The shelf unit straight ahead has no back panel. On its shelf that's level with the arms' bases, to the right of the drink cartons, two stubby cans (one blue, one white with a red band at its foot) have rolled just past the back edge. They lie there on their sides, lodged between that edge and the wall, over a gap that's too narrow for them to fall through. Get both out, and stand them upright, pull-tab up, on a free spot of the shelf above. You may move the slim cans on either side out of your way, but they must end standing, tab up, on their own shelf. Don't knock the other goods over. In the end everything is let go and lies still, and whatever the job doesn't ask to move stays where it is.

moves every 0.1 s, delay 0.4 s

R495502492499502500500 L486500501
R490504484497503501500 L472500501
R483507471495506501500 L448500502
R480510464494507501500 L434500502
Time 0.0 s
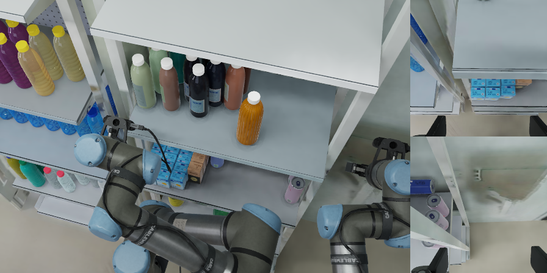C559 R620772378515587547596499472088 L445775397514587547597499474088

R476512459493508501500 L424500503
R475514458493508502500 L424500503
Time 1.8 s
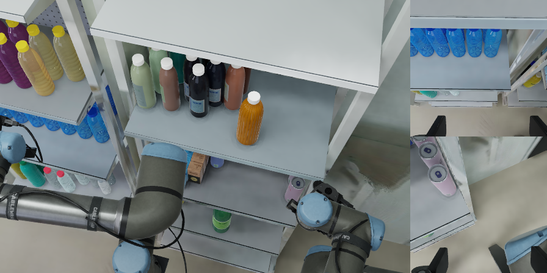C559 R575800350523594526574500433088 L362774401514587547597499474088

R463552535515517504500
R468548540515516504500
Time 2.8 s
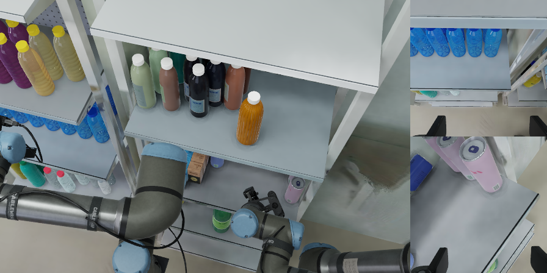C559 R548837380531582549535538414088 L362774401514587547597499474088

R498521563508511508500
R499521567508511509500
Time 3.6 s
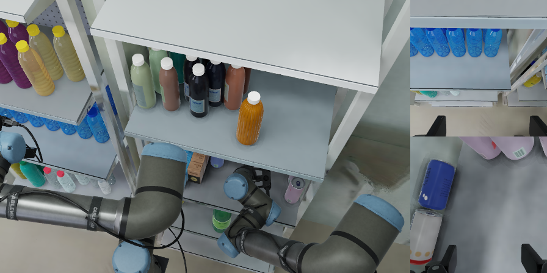C559 R546852425529577556502558419072 L362774401514587547597499474088

R508505563500504512500
R508510551500502508500
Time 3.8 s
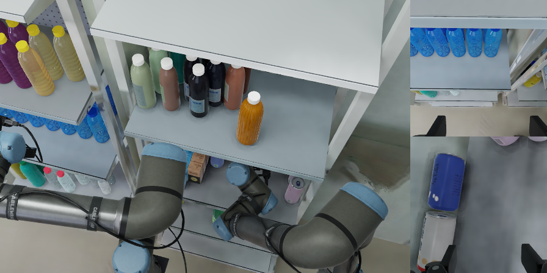C559 R547853439526578557492560421072 L362774401514587547597499474088

R506516529500501503500
R504517517
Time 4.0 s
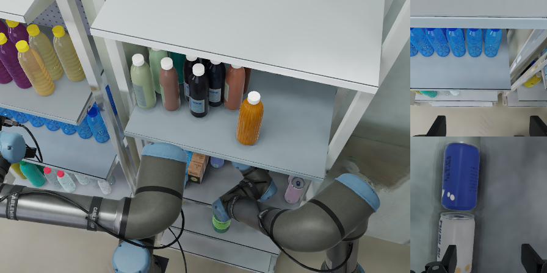C559 R548854453520579557484560422072 L362774401514587547597499474088

R501511504
R501505503
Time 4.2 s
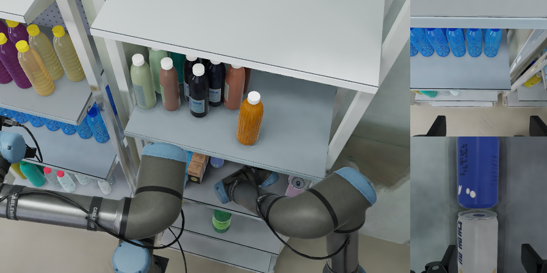C559 R550855463517581557479559422072 L362774401514587547597499474088

R500500501
hold
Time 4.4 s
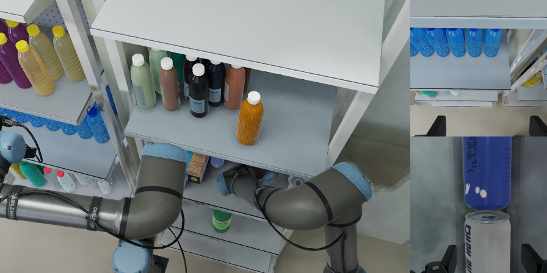C559 R550858466516581557478559422072 L362774401514587547597499474088

hold
hold
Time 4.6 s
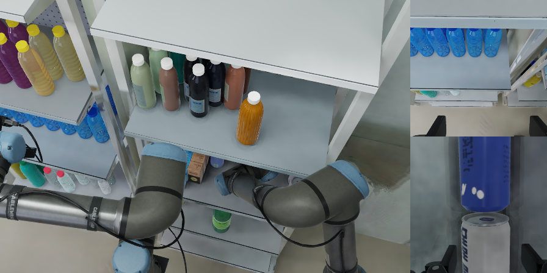C559 R551860467516581557478559422072 L362774401514587547597499474088

R502506504
R504511508
R505516512
R504517513
R503515510
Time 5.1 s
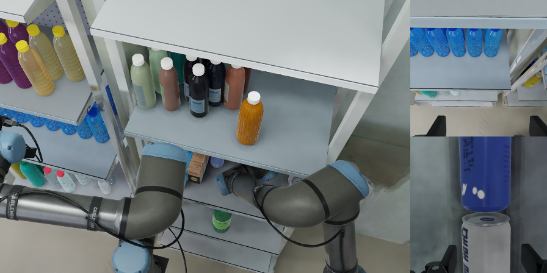C559 R551860467516581557478559422072 L362774401514587547597499474088

R503511507
R502506504
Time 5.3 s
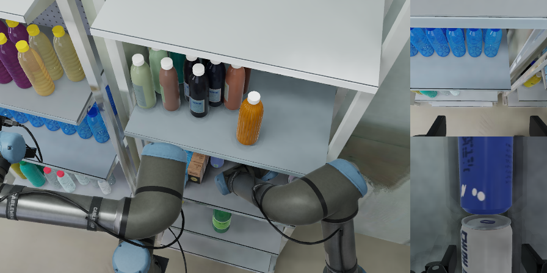C559 R552863469516581557478559422072 L362774401514587547597499474088

R501504503
R500501501500500500460
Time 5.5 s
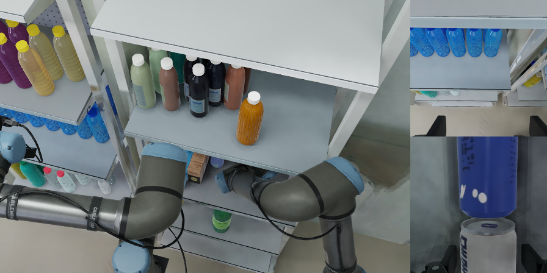C559 R552866471516581557478559422072 L362774401514587547597499474088

R500500500500500500460
R500499500500500500460
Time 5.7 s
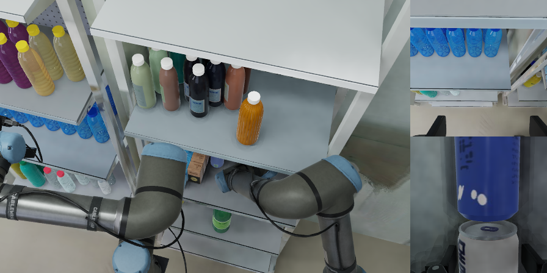C559 R553867472516581557478559422072 L362774401514587547597499474088

R500499500500500500460
R500499500500500500460
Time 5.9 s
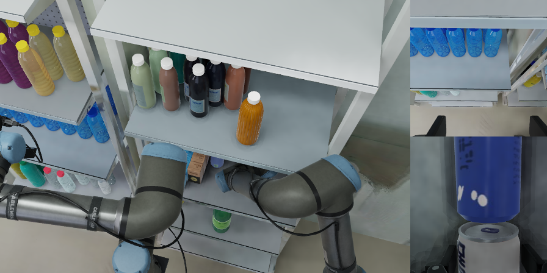C559 R553867472516581557478559422071 L362774401514587547597499474088

R500499500500500500460
R499493495
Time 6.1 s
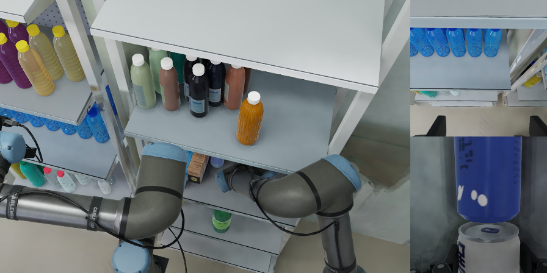C559 R553867472516581557478559422066 L362774401514587547597499474088

R497487491
R493473481
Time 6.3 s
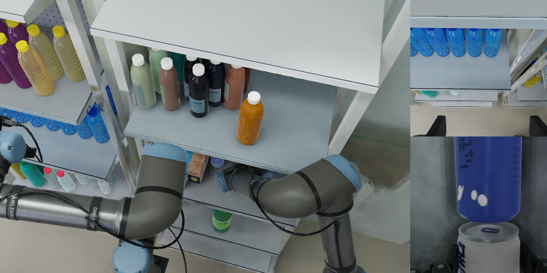C559 R553867472516581557478559422066 L362774401514587547597499474088

R490462476
R504461455503498496490
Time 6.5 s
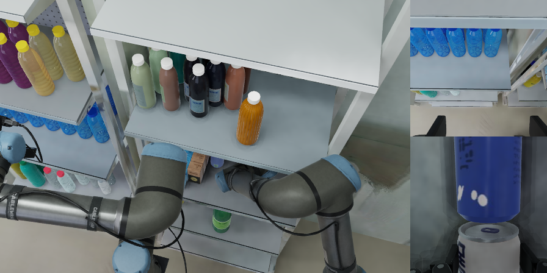C559 R553867472516581557478559422066 L362774401514587547597499474088

R520468440506496492490
R519478425508492488490
